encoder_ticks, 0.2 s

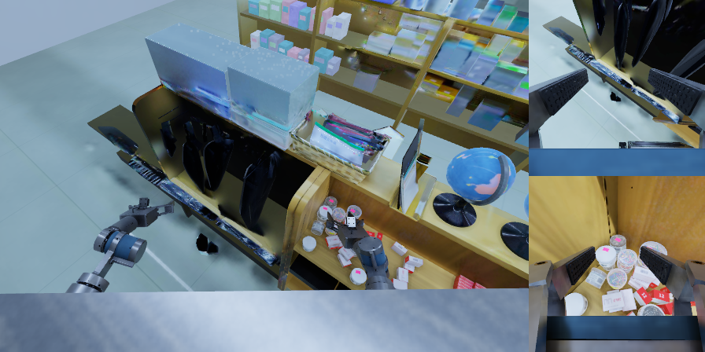R joints 101 -111 -57 -60 -146 -16 109, 548 -301 146, 81 0 -58, 0 -100 0, 75. L joints -81 -91 102 -92 19 38 -21, 571 398 211, 73 1 -68, 2 -100 0, 92. Torso joints 343. Base. Camera 51 -3 1043, 61 0 -79, -1 -100 -1
3199,785,1398,1366,392,1865,3289,75,1129,1010,3208,1003,2259,2477,1805,92,343,0,0,2048

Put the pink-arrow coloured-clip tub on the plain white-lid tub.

3306,740,1614,1387,168,1826,3356,77,1126,1004,3199,1041,2269,2443,1799,92,361,0,0,2048
